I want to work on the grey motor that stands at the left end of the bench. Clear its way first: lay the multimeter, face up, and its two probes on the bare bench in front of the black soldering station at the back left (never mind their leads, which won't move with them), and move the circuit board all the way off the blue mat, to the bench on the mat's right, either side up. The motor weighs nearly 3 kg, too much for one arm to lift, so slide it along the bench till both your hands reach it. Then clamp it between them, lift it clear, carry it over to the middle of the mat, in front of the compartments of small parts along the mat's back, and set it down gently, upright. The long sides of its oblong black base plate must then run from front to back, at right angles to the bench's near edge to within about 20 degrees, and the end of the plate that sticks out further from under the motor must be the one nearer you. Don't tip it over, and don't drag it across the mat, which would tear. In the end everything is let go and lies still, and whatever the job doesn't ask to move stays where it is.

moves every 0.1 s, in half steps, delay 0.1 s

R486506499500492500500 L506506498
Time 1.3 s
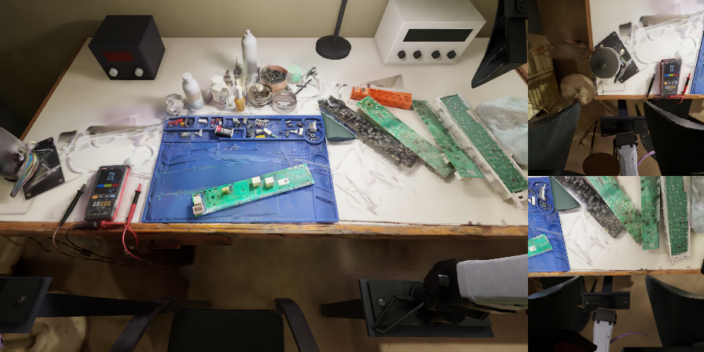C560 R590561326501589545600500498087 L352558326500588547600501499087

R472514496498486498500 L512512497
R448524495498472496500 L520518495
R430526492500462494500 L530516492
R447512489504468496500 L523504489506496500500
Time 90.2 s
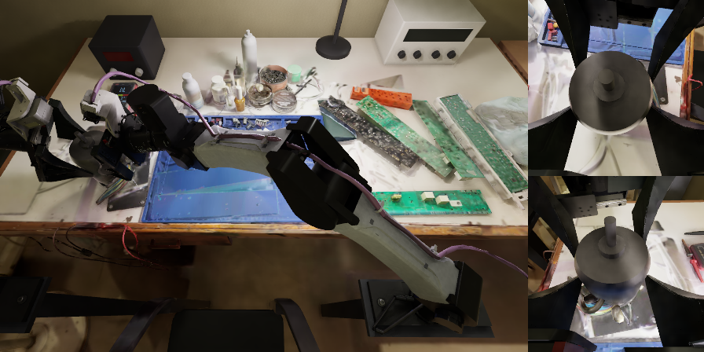C560 R410611327402518500500501600088 L405613327585550516519501402087

R477526473500494498500 L518488493500508492490
R477526473 L519488491500508492490
R477526473 L519488491500508492490
R479526473 L521488491500508492490
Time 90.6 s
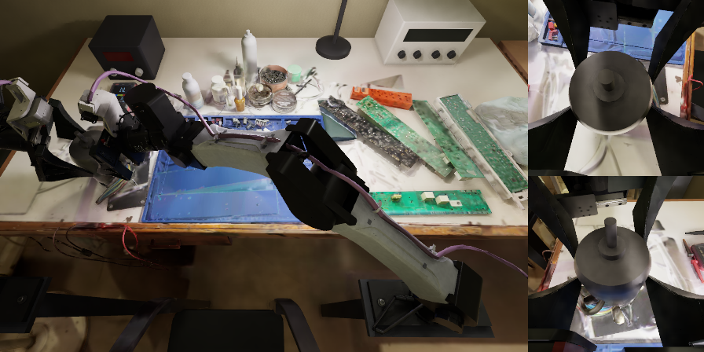C560 R410611328402519500500501600088 L404613327585551517519501402087

R480528471500496500460 L521488491500510492490
R480528471500496500460 L521488491500510492490
R479528473500496500460 L521488491501510490490
R480528471500496500460 L521488491501510490490
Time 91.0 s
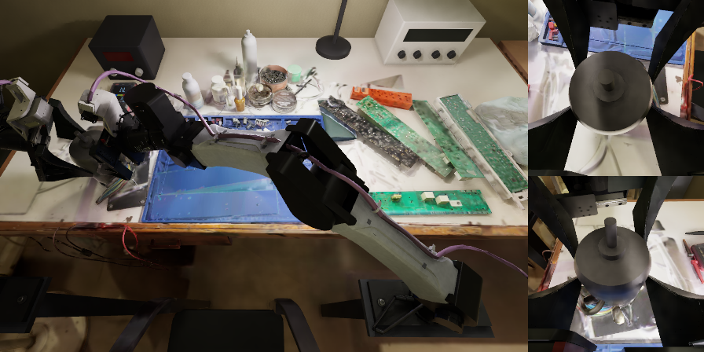C560 R410611328402519500500501600088 L404613327585551517519501402087

R480526471500496500460 L521488491501510490490
R483524477 L516492493500508492490
R485520481500498498490 L514494493500506494490
R487518485 L512494495500504496490
R491514489500500498490 L510496497
R492510494 L508498496500502498490
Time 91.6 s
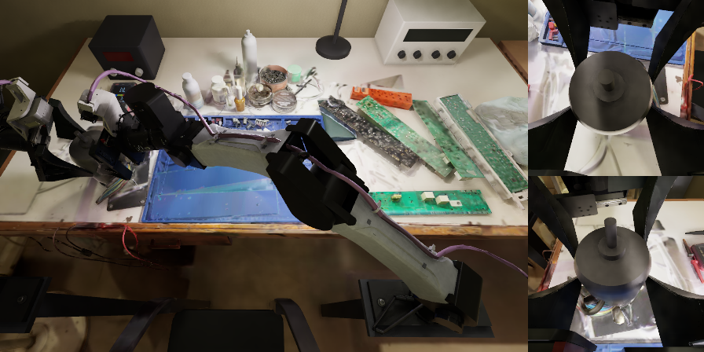C560 R410611328402519500500501600088 L404613327585551517519501402087

R494508498498502498490 L506500498
R494508500 L506502498
R494508498 L506502498
R494508498 L506502498
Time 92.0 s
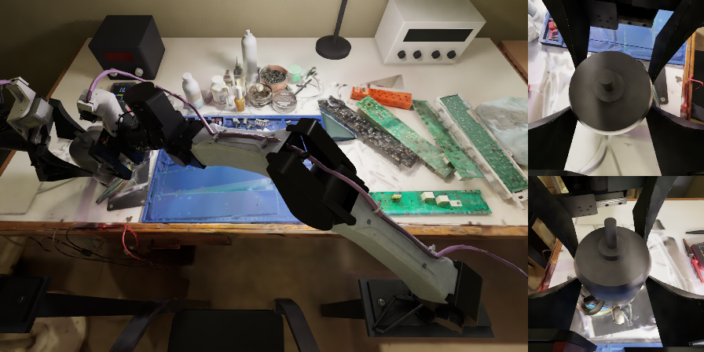C560 R410611328402520500500501600088 L405613327585551517519501402087

R494508498 L506500498
R494508498 L504500498
R494508498 L504500498
R494508498 L506500498
R494508498 L506502498
R494508498 L506500498
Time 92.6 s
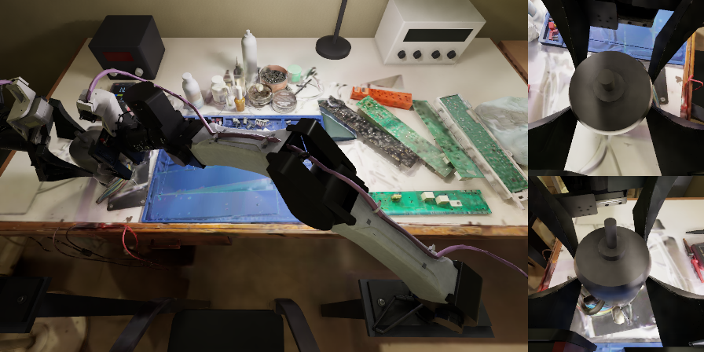C560 R410611328402520500500501600088 L405613327585551517519501402087

R494506498 L504500498
R494508498 L506500498
R494508498 L506500498
R494508498 L506500498
R494508498 L506500498
R492478494502500506490 L510492499502504496490
R488448491505498512490 L514484499504506492490
R487434489507496514490 L516480499505508490490
R487406489511496519490 L518474501507508488490
R485374489515496525490 L522468501507510486490
R485372489515496527490 L522468501507510486490
R485374489515496525490 L522468501509510486490
R485374489515496525490 L522468501509510486490
R485374489515496525490 L522468501507510486490
R485374489515496525490 L522468501507510486490
R485374489515496525490 L522468501507510486490
R485374489515496525490 L522468501507510486490
R485374489515496525490 L522468501507510486490
R485374489515496525490 L522468501509510486490
R485374489515496525490 L522468501509510486490
R485374489515496525490 L522468501507510486490
R485374489515496525490 L522468501507510486490
R485374489515496525490 L522468501507510486490
R485374489515496525490 L522468501507510486490
R485374489515496525490 L522468501509510486490
R485374489515496525490 L522468501509510486490
R485374489515496525490 L522468501507510486490
R485374489515496525490 L522468501507510486490
R485374489515496525490 L522468501507510486490
R485374489515496525490 L522468501507510486490
R485374489515496525490 L522468501509510486490
R485374489515496525490 L522468501507510486490
R485374489515496525490 L522468501507510486490
R485374489515496525490 L522468501509510486490
R485374489515496525490 L522468501507510486490
R485374489515496525490 L522468501507510486490
R485374489515496525490 L522468501507510486490
R487374489513496525490 L526450501511512483490
R487374489513496523490 L530432504513514479490
R487374487513496523490 L534414502517516475490
R485372485511496521490 L538398502520518471490
R485374485511494523490 L540396502520518471490
R485372485513494523490 L540396504520518471490
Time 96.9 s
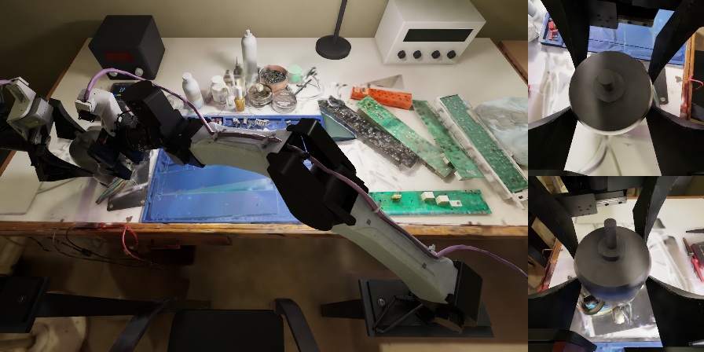C560 R410611328402521500500501600088 L405613327585551517519501402087

R485374485513494525490 L538396504520518471490
R485374487513496525490 L538396504520518471490
R487374487513496525490 L538396504520518471490
R487374487513496525490 L538396504520518471490
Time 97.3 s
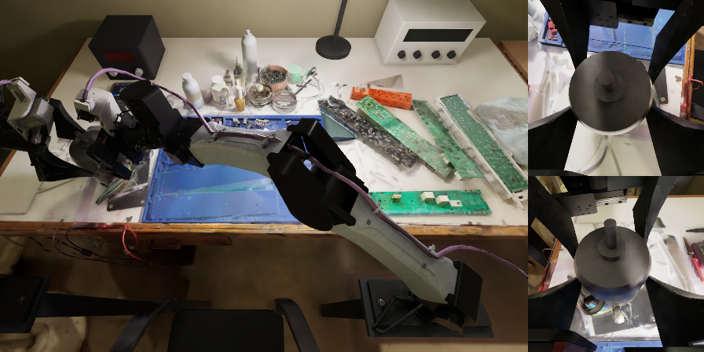C560 R410611328402522500500501600087 L405613327584551517519501402087

R487374487513494525490 L540396504520518469490
R487374485513494525490 L540396504520518469490
R487374487513494525490 L540396504520518469490
R487374487513494525490 L540396504520518469490
R487374487513496525490 L540396504520518469490
R487374487513496525490 L540396504520518469490
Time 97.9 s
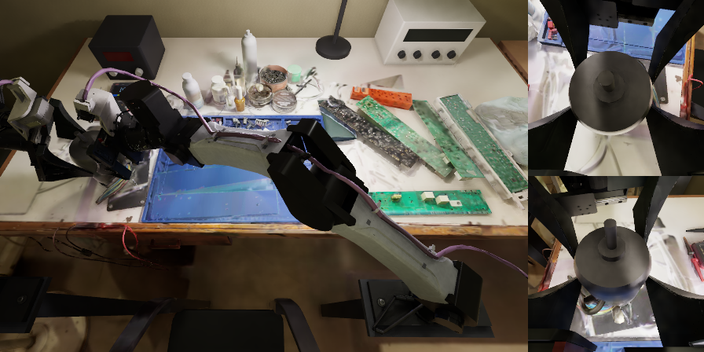C560 R410611328402522500500501600087 L404613327584552517519501402087

R487374487513494525490 L538398504520518469490
R487374487513494525490 L538398502520518467490
R487374487513494525490 L538400504520518465490
R487374489513496525490 L540400504520520465490
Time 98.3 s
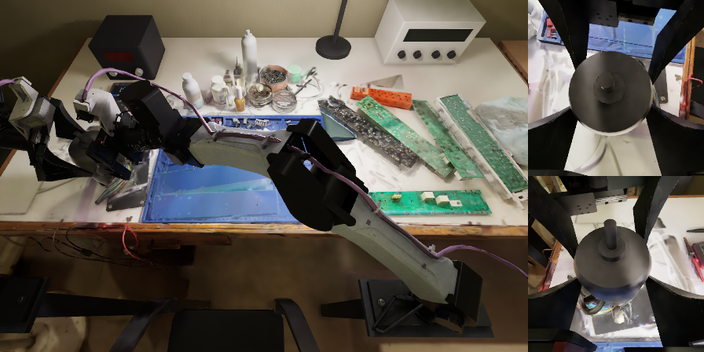C560 R410611327402522500500501600087 L404613327583554517519501402087

R487374489513496525490 L540400504520520465490
R487374489513496525490 L540400504520518465490
R487374489513494525490 L540400504520518463490
R487374487513494525490 L540402504520520463490
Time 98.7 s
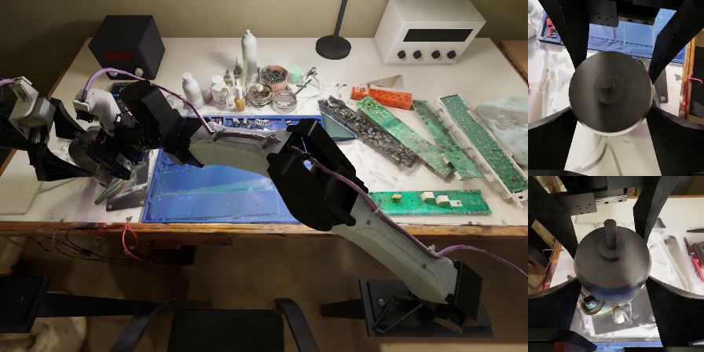C560 R410611327402522500500501600087 L404612327583554517519501402087

R487376489513496525490 L540402504520520463490
R489378489513496525490 L540402504520520463490
R489378489511496525490 L540402504520520463490
R489390489509496521490 L536406502516516467490
R489400489507496516490 L532412502514514471490
R491406489507496514490 L528416502511512475490
R490414491507498514490 L526420503511512477490
R492420496507498514490 L524424505511510477490
R494426496507498510490 L522428507509510476490
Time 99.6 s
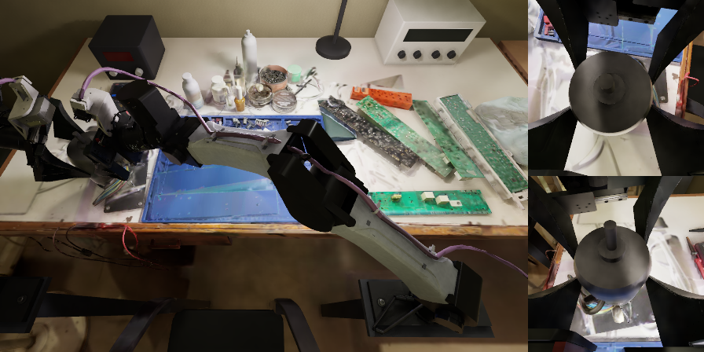C560 R409610326403523499500502600087 L404612326581556516519499402087

R496432498505498510490 L520430507509508478490
R498438500506498508490 L518434509509506480490
R498444504506498508490 L515438511509504480490
R500442504506498508490 L515438511509504480490
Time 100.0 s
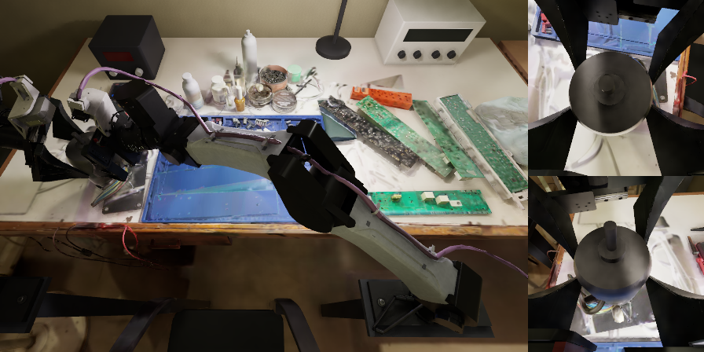C560 R409610326403524500500503600087 L404612325581557515519498402087

R498442504507498510490 L515438511509504478490
R498442506507498510490 L515438513511504479490
R500444506507498510490 L515438513511504479490
R498442506507498510490 L515438513509504478490
R500444506507498510490 L515438513509504478490
R498442506507498510490 L515438513511504479490
R500444506507498510490 L515438513511504479490
R498442506507498510490 L515438513511504479490
R498444506507498510490 L515438513511504479490
R498442506507498510490 L515438513511504479490
R498442506507498510490 L515438513511504479490
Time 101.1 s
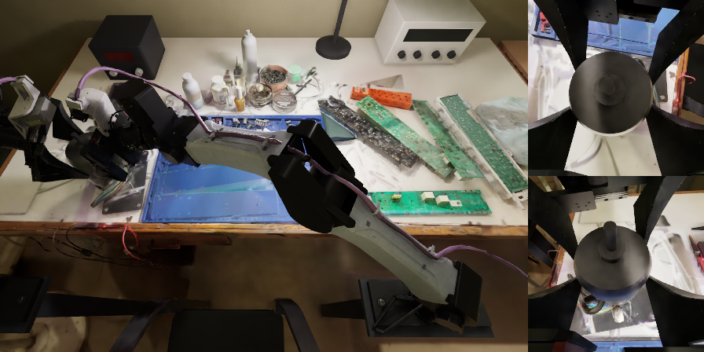C560 R409610326403525499500504600087 L404612325580558514519498402087

R498442506507498510490 L517438511509506478490
R500444506507498510490 L519442511509506478490
R500450506507498510490 L520446509509508478490
R500452504506498508490 L522450509509508478490
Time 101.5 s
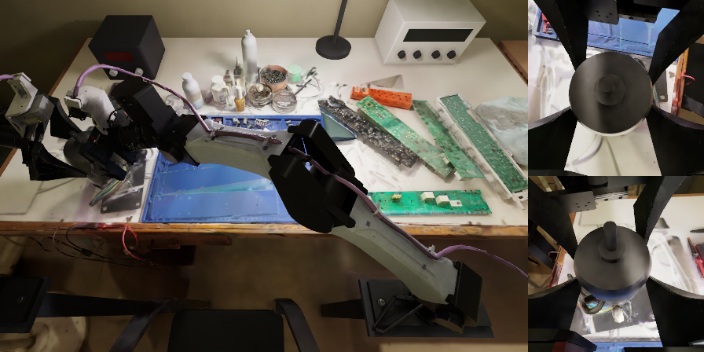C560 R409609326403524499500503600087 L404611325580558515520498402087

R500452504506498508490 L522450509509506478490
R500452504508498508490 L522450509509508478490
R500452506508498508490 L522450507509508478490
R500452504506498508490 L522450509509508478490
R500452504506498508490 L520450509509506478490
R500452504506498508490 L520450509509506478490
R500452504506498508490 L522450509509508478490
R500452504506498508490 L522450507509508478490
R500454504506498508490 L522450509509508478490
R500456504506498508490 L520452507507508478490
R500458502506498508490 L520452507507508478490
R500458502506498508490 L520454507507508478490
R500460502506498508490 L522454505507508478490
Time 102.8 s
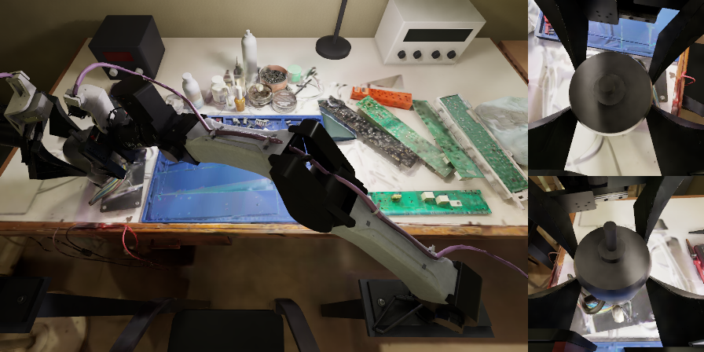C560 R409608326403524499500503600087 L404610326580558515520499402087

R500460502506498508490 L520454505507508478490
R500460502506498508490 L520454505507508478490
R500460502506498508490 L522454505507508478490
R500460502506498508490 L522454505507508478490
R500462500506498508490 L520454505507508478490
R500464500504498506490 L520456505507508478490
R500466498504498506490 L520458503507508478490
R500468498 L520460501505508478490
R500468498 L520460501505508478490
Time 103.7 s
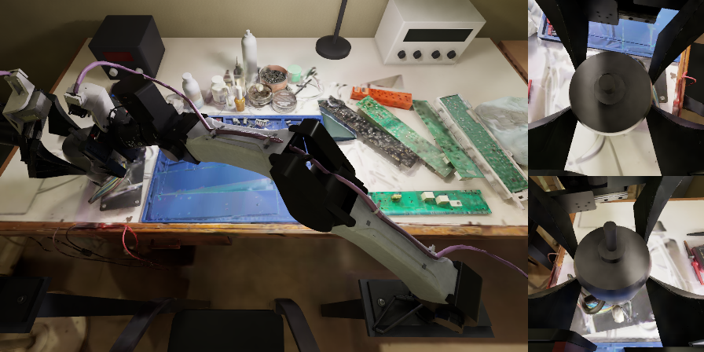C560 R409607327403522499500502600087 L404609326580558516520500402087

R500468498 L522462501505508478490
R500468498 L522462501505508478490
R500468498 L520462501505508478490
R500468498 L520462501505508478490
R500468498 L522462501505508478490
R500468496 L520462501505508478490
R500500500500500500490 L500500500500500500490
R500500500
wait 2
R500474500502500502490 L510470503503504486490
R500450498504500504490 L520442503505510476490
R500436498 L520430503505510476490
R500426500 L520420503507508476490
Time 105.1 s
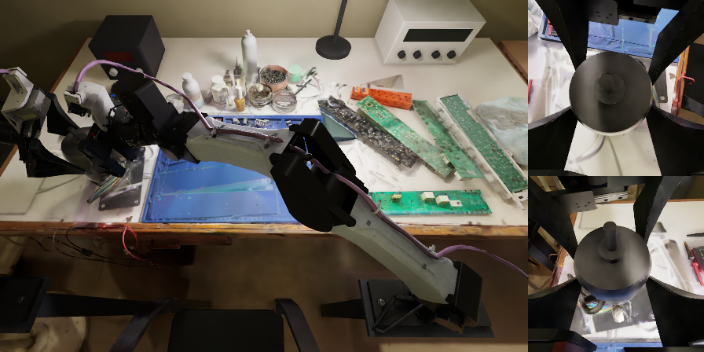C560 R409606327403522499500503600087 L404608326580558516520499402087

R506428500506500504490 L526420505509508476490
R514430499506500506490 L534422506509508478490
R536448498504502504490 L556434507509510480490
R556466495 L572448506507508482490
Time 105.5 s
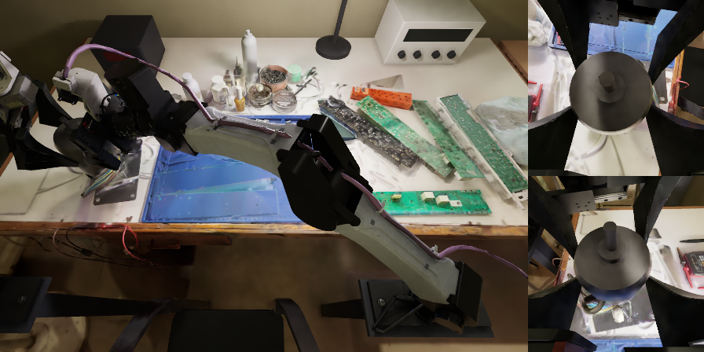C560 R410600327402522500500501600087 L405601327581556517520501402087

R569484492498502500490 L582464504505508486490
R569496488496502500490 L582472502503506488490
R569504486494502498490 L582478504503506490490
R571510486494502498490 L584482507504506492490
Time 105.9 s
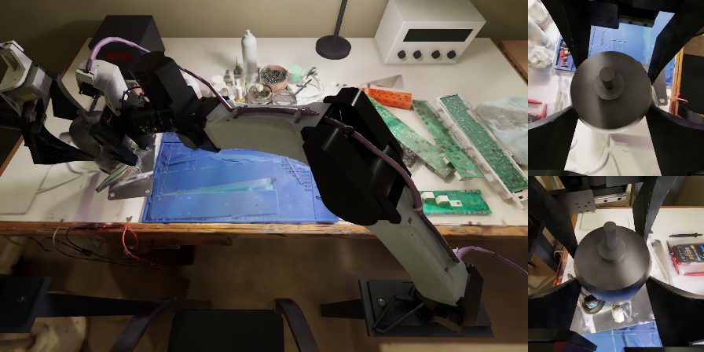C560 R421596328402520502502499600087 L416597328583553517518504402087

R579516488494504496490 L590484511504506492490
R585524491492504496490 L597486515504506494490
R562524493492504496490 L573488518504504494490
R564524493494502496490 L575484522506502494490
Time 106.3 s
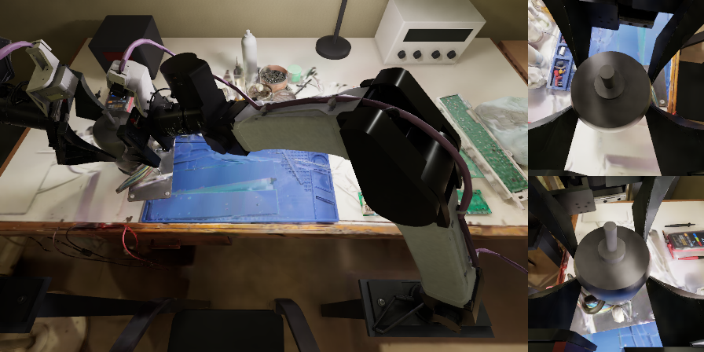C560 R433596327402520504504500600087 L428597327584552515516503401087

R572526494494504496490 L585480523508504494490
R564526495494504494490 L577480524508502494490
R570526498494502494490 L581474528510502495490
R576528496496502496490 L587472527514500495490
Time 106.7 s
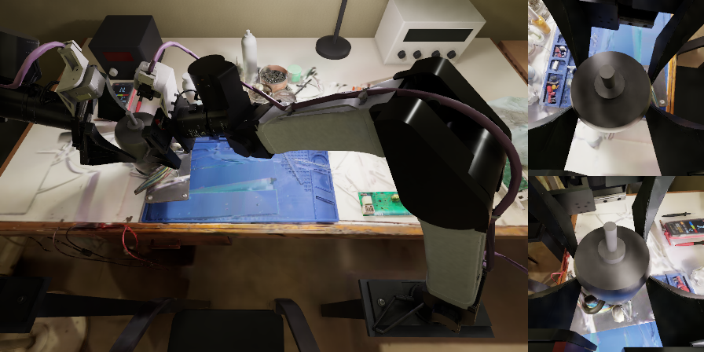C560 R443596327402520506506501600087 L437597326584552513514502401087

R566530496496502494490 L579474528514500493490
R570532494494502494490 L583472529514500493490
R578532496496504494490 L588470531514500493490
R568532496496502494490 L578468530514500493490
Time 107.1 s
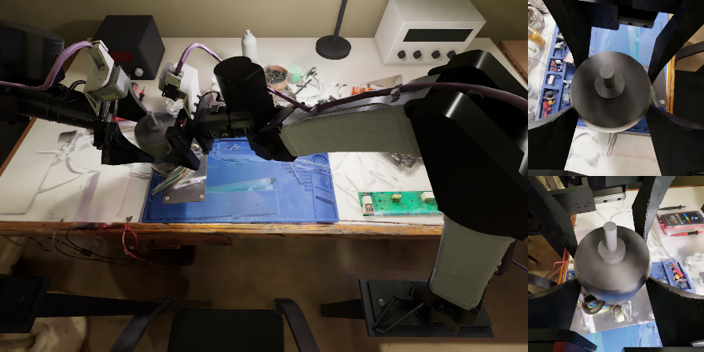C560 R453596326402520508508502600087 L447597326584552511512501401087

R570534494494500494490 L582466530517498491490
R578536496496502494490 L588464531519498491490
R567536492496500494490 L580466530519498491490
R573536492496500494490 L586462533519498491490
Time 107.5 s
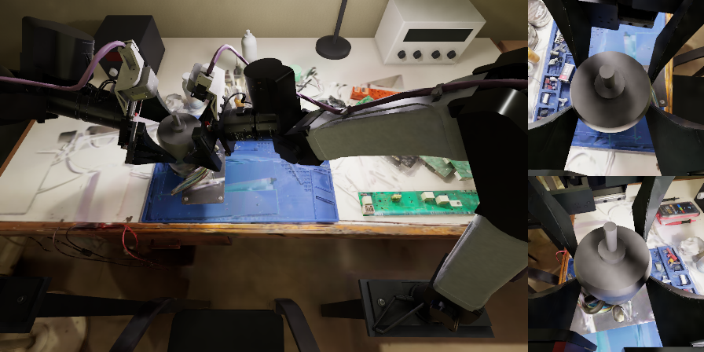C560 R464596326403521510511503599087 L458597326585552509510500400087

R578538494496500494490 L590458531519498491490
R567538492494500494490 L580458530519498491490
R565544487494498494490 L576464530519496491490
R567550490492500492490 L573468528518496493490
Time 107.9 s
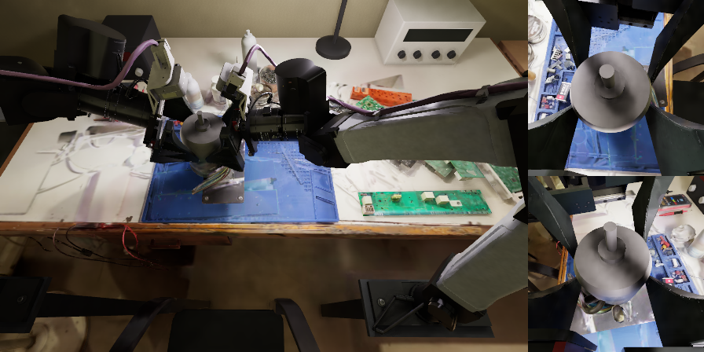C560 R474596326403520512513503599087 L469597327585552507508500400087

R559558485489500489490 L563480527516494495490
R545564484487498487490 L547488527514494497490
R531572486487498487490 L527498527514492499490
R527578483487498485490 L518508529514492501490
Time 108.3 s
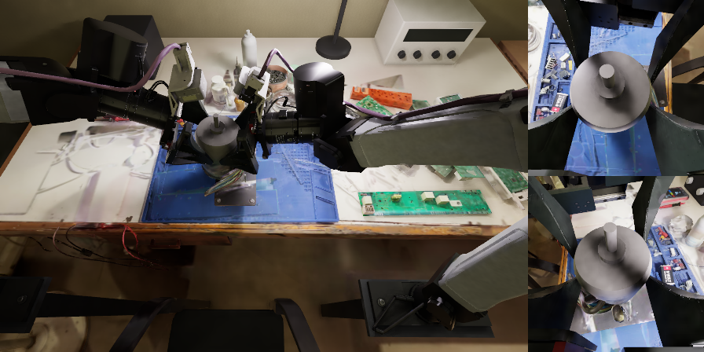C560 R480598326403521513514504599087 L475599326585553505506499400087

R525582485487498487490 L516514529514492501490
R523586487489498487490 L514520531516492499490
R521590489491498489490 L510526533516492499490
R517596489491498489490 L506534532514492499490
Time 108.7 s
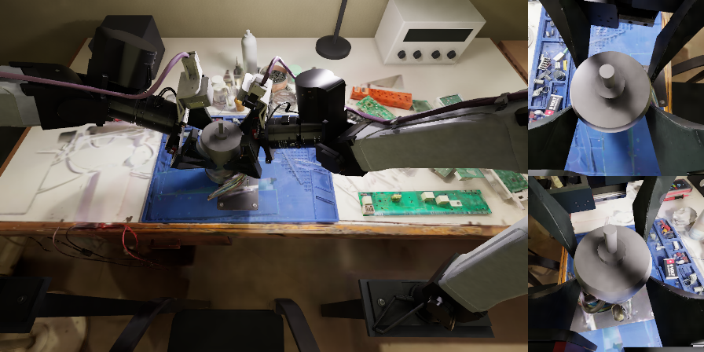C560 R482601325404523513515505599087 L476602325584554504506498400087

R515604489489498487490 L502544528514490501490
R515610487487498487490 L499554524510490501490
R513610485487498487490 L497556524510490503490
R515610483485498487490 L497556522510490503490
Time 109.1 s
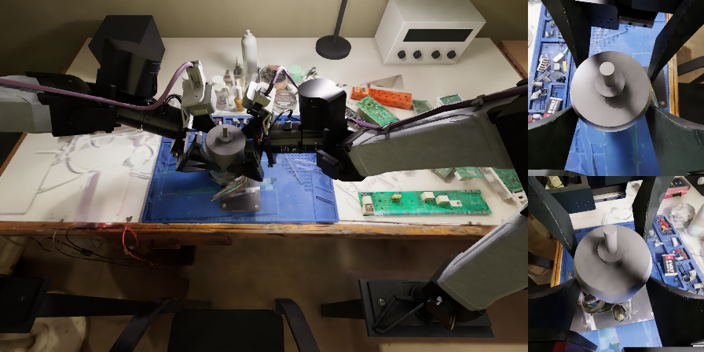C560 R483605326403522514515504599087 L477606326585553504505500400087

R519606481483500483490 L493558516506492506490
R523604479481502481490 L489564509501492510490
R527606479477502479490 L486572503497494512490
R531616478475504477490 L482588497495496516490
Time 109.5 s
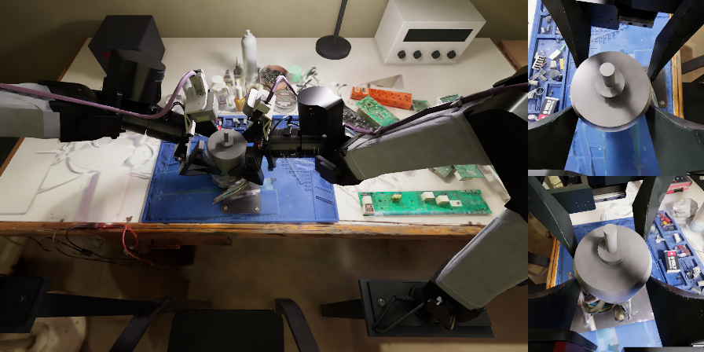C560 R483608326403522514515503599087 L477609326585553504505500400087

R531614478475504477490 L478604491491496520490
R531614478475504477490 L475618485489496521490
R529612478475504479490 L473616485489496521490
R529610478475504479490 L473612485489496523490
R527608475473504479490 L471610484489496523490
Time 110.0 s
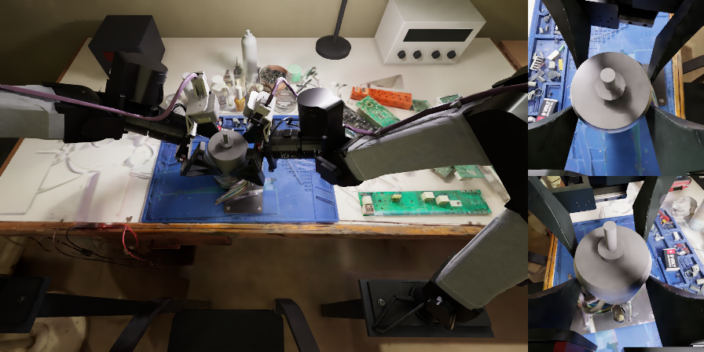C560 R483609326404523515516502599087 L478610326585552503504500400087

R527606477473504481490 L471606484489496523490
R527604477473504481490 L471606484489494521490
R527604477473504481490 L473604487489494521490
R527604477473504481490 L471604486489494521490
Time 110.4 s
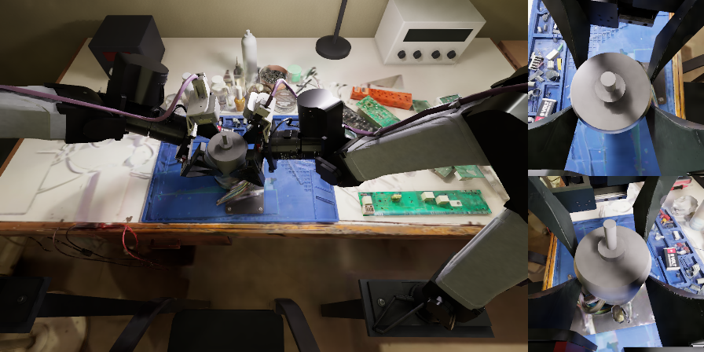C560 R483610326404523515516502599087 L478611326585553503504499400087

R527602477473504481490 L471604486491494522490
R527602477473504481490 L471602486491494522490
R527602477473504481490 L471602486491494522490
R527602477473504481490 L471602486491494522490
R527602477473504481490 L471602486491494522490
R527600479473504481490 L471602486491494522490
R525598477473502481490 L471600486489494523490
R523596477475502481490 L471600486489494523490
R521596477475502481490 L471600486489494523490
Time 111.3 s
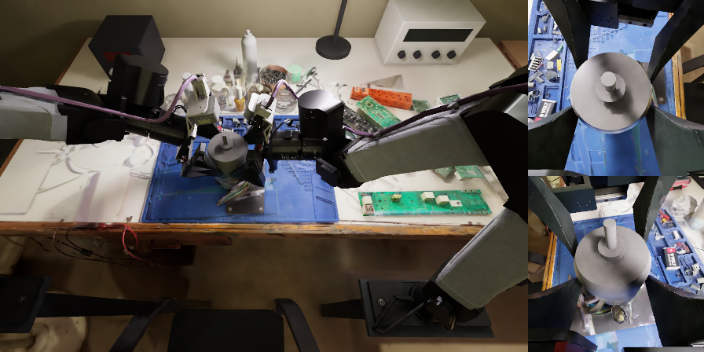C560 R484610326404522515516501599087 L478611326586552503503499400087

R523596477473502481490 L471600486489494523490
R523596477473502481490 L471600486489494523490
R523596477475502481490 L471600486489494523490
R521596475475502481490 L471598486491494524490
R521596477473502481490 L471598486491494524490
R523596477473502481490 L471598486491494524490
R523596477475502481490 L471598486491494524490
R523596477475502481490 L471598486491494524490
R515572483481500487490 L474578495493494520490
R509548490486500491490 L478558501495494516490
R502526496492498496490 L486534505500494508490
R498504502498498502490 L491510510504494502490
R500506502 L489512509502494504490
R498508500 L489512509502494504490
R498508498 L489512509502494504490
R498508500 L489512509502494504490
R498508500 L489512509502494504490
R498508500 L489512509502494504490
R498508498 L489512509502494504490
R498508500 L492512508502496504490
R498508498 L492512508502496504490
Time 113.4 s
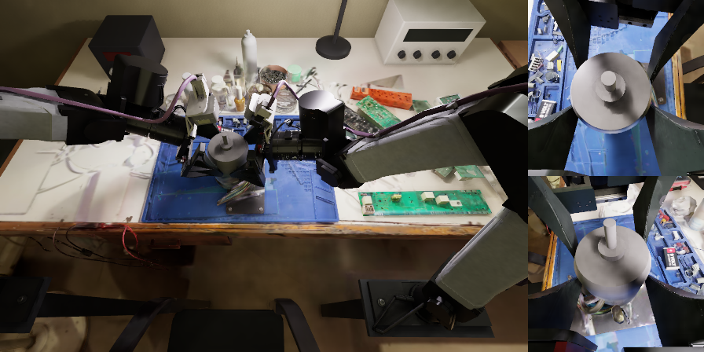C560 R484610326404522515516501599087 L478611326586551503503499400087

R498508498 L492512506502496504490
R498508498 L492512506502496504490
R498508498 L492512506502496504490
R498508498 L492512506502496504490
R498508498 L492512506502496504490
R498508498 L492512506502496504490
